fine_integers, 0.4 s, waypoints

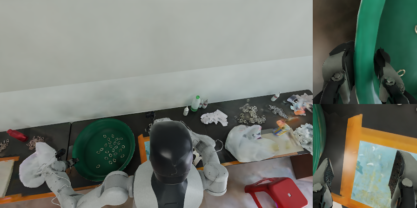R 432 67 199, 30 36 -88, 28 -92 -28, 75. L 270 662 81, 45 -16 -88, 37 -86 35, 21. Camera -112 44 1400, 54 -3 -84, -8 -100 -2
43158,6750,19925,-27404,-3278,-5058,7547,27036,66159,8092,27311,6517,5897,2060

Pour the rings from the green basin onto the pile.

41538,12649,15728,-27024,-3458,-4099,7455,28089,62140,7968,27433,5401,5649,0
